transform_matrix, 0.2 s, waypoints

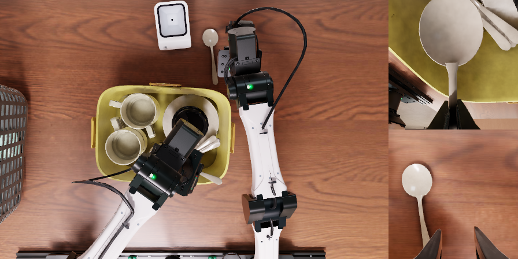R 593 -167 97, 41 3 -91, 2 -100 -2, 26. L 301 -69 183, -22 -40 -89, 93 -37 -6, 7. Camera 458 -52 1018, -7 -1 -100, 1 -100 1
right matrix: 0.912 0.016 0.411 0.593 0.005 -1.000 0.027 -0.167 0.411 -0.022 -0.911 0.097; gripper: 0.026
left matrix: 0.309 0.925 -0.219 0.301 0.836 -0.374 -0.402 -0.069 -0.454 -0.058 -0.889 0.183; gripper: 0.007

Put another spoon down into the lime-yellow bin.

right matrix: 0.912 0.016 0.409 0.593 0.004 -1.000 0.030 -0.167 0.409 -0.026 -0.912 0.097
left matrix: 0.190 0.941 -0.280 0.295 0.846 -0.301 -0.440 -0.069 -0.499 -0.153 -0.853 0.145; gripper: 0.000
